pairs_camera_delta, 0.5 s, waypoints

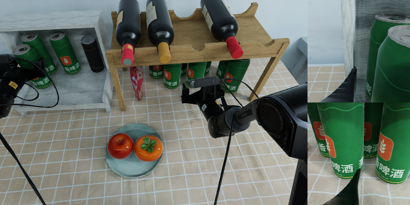R 153 -62 708, -15 -58 80, 99 -15 7, 81. L -441 -144 685, -3 -70 72, 100 -5 -1, 89. Camera 595, -3 -62 -79

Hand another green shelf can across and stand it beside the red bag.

R: position x=-3 y=+2 z=-4 rotation rx=+0.0 ry=-0.6 rz=-0.8 grip=+1 | L: position x=+5 y=-3 z=+2 rotation rx=+0.0 ry=+0.1 rz=+0.5 grip=-38
